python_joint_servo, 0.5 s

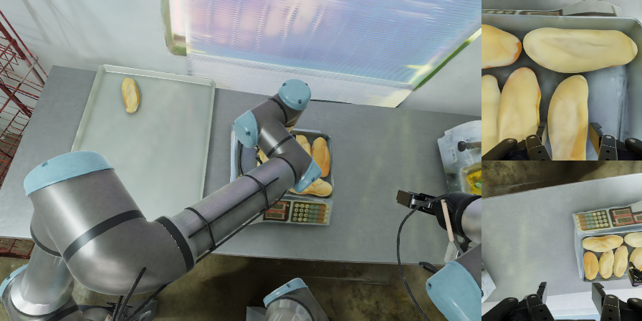R joints 37 -126 112 -95 -71 -42, 359 -419 419, 45 -7 -89, 13 99 -1, 61. L joints 42 -55 73 -108 -90 -50, 574 -144 139, 0 0 -100, -3 100 0, 59. Camera 165 26 972, 40 -9 -91, 6 -99 13
right.servo_j([0.644, -2.206, 1.947, -1.663, -1.244, -0.740])
right.gripper.move(0.061)
left.servo_j([0.726, -0.955, 1.268, -1.877, -1.571, -0.878])
left.gripper.move(0.059)

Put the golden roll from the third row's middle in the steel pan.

left.servo_j([0.788, -1.037, 1.126, -1.655, -1.570, -0.961])
